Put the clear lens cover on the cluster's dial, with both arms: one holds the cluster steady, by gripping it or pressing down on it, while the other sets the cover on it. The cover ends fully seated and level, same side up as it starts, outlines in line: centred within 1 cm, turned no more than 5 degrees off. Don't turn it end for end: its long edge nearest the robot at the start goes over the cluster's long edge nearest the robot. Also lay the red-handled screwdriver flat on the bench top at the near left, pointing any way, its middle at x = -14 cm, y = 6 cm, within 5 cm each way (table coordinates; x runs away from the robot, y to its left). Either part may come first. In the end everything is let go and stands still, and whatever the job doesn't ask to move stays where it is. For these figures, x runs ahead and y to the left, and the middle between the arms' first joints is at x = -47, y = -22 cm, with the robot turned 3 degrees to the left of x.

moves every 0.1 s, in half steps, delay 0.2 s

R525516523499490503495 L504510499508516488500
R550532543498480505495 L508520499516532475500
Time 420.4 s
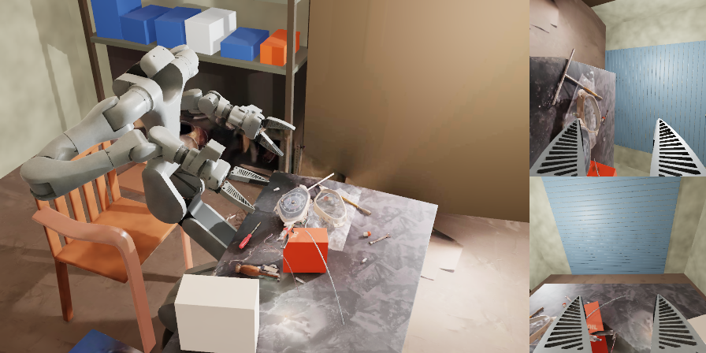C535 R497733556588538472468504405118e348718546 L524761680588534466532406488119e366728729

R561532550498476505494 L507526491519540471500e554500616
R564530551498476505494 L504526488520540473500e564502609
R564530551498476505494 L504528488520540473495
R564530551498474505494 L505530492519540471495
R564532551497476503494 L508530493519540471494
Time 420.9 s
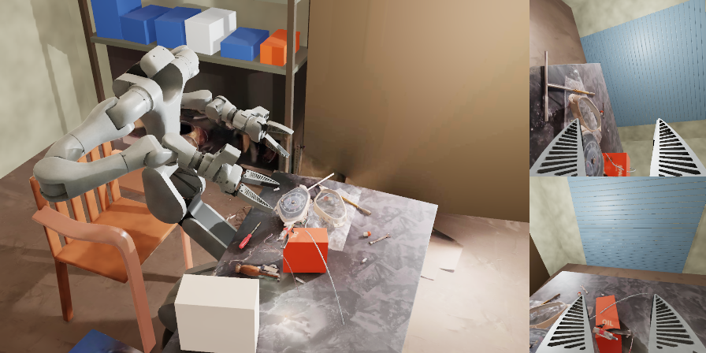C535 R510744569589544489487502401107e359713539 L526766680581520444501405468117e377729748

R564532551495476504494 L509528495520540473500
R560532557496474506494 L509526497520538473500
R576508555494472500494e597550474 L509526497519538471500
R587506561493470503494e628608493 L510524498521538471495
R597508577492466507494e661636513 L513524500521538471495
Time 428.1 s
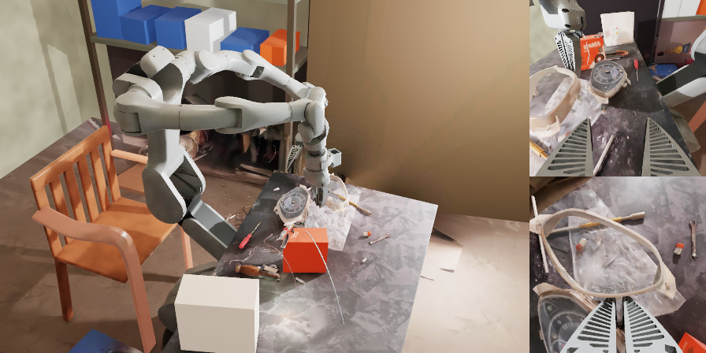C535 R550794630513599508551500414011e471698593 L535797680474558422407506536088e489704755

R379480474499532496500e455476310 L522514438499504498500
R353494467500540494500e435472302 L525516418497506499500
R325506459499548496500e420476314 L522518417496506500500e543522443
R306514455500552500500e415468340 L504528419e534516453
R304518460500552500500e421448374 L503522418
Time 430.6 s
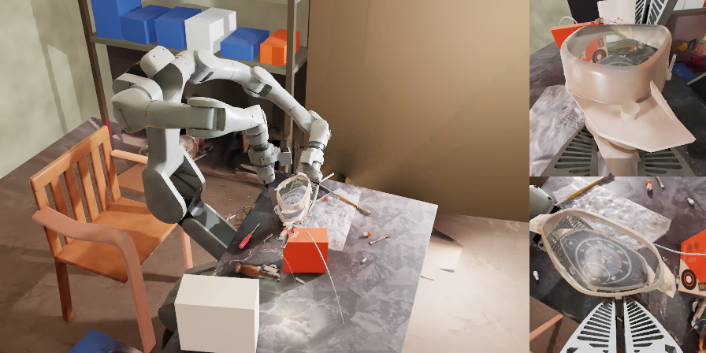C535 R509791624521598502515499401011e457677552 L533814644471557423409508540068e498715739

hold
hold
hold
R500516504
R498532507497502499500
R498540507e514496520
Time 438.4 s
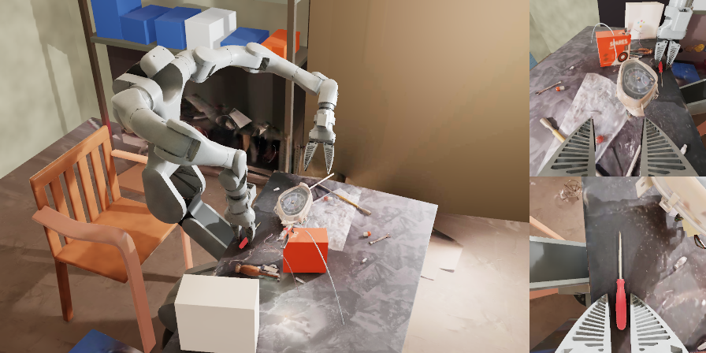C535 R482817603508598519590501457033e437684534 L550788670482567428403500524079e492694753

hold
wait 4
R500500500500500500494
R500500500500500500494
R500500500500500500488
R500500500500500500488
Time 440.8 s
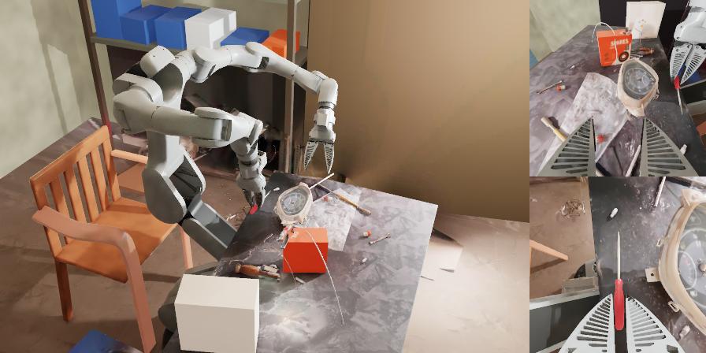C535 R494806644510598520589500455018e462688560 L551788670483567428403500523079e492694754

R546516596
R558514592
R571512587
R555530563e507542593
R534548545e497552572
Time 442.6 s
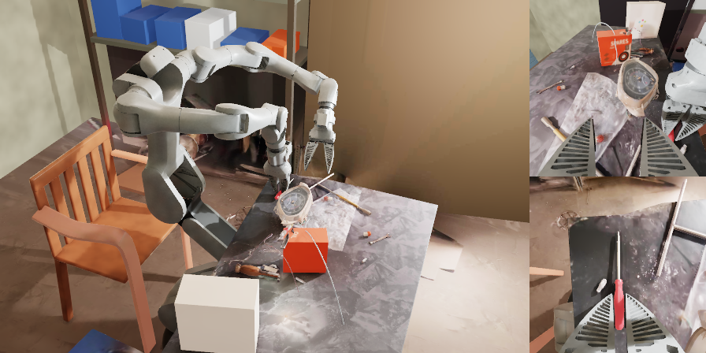C535 R516816674509598519589501455018e471704596 L551788670483567428403500523079e492694754

R496498501500502500510
hold
hold
hold
R496470495
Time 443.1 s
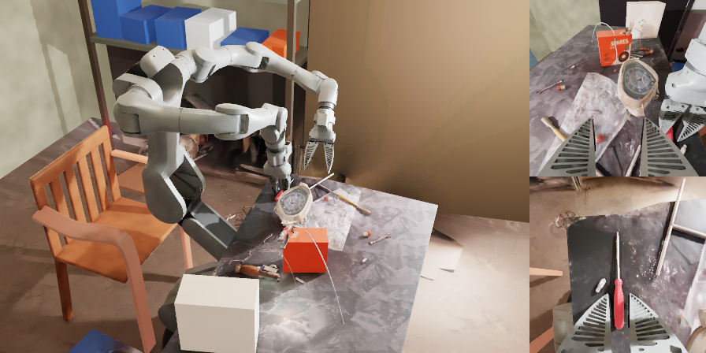C535 R516816674510598519589500454030e471703595 L551788670483567428403500523079e492694754

R492442490
R494412483
R489394481
R497432482
R507478485
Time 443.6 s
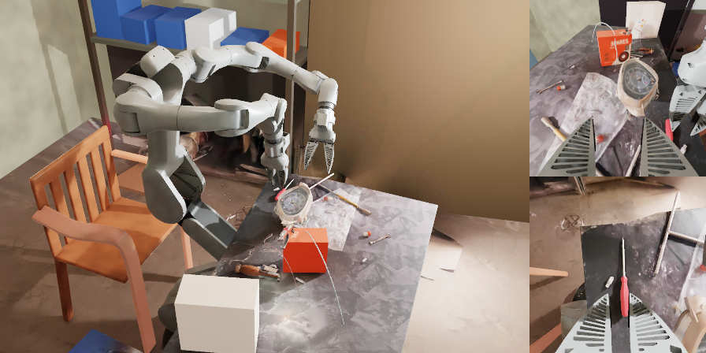C535 R512801673508598520589502454030e472698592 L551788670483567428403500523079e492694754

R504498492
R502498495
R502498495
R502498495
hold
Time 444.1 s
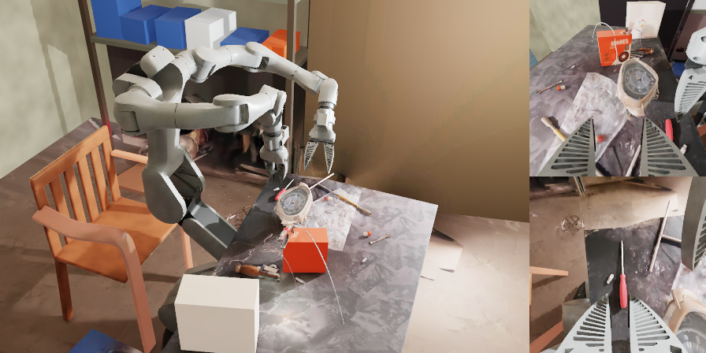C535 R513798672509598519589501454030e472694590 L551788670483567428403500523079e492694754

hold
hold
hold
hold
hold
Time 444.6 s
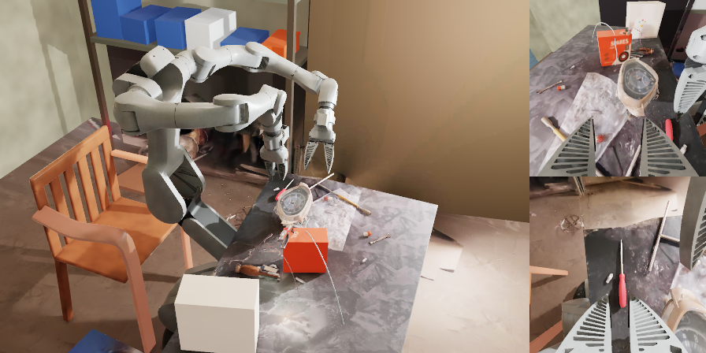C535 R513798672510598519589500454030e472693590 L551788670483567428403500523079e492694754

hold
hold
hold
hold
hold
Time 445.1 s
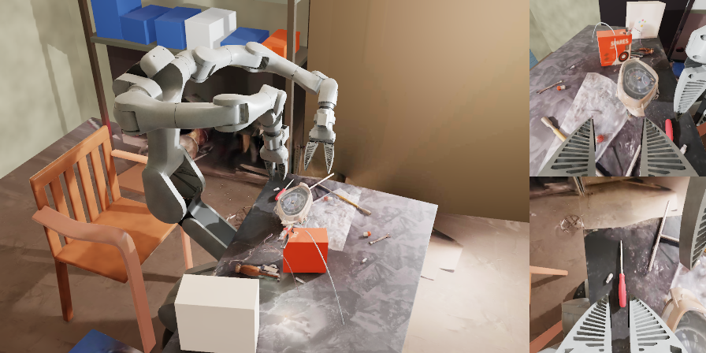C535 R513798672510598519589500454030e472693590 L551788670483567428403500523079e492694754

hold
hold
hold
hold
hold
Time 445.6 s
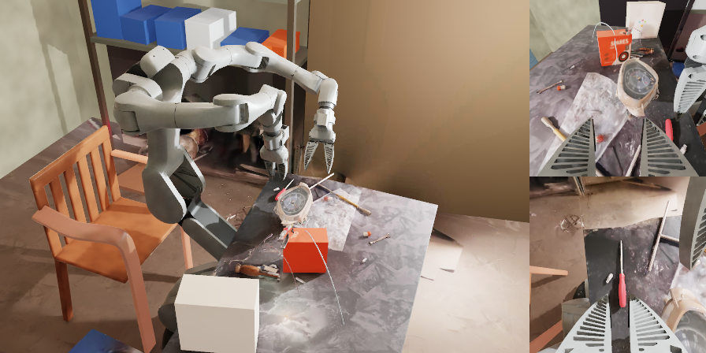C535 R513798672510598519589500454030e472693590 L551788670483567428403500523079e492694754

done
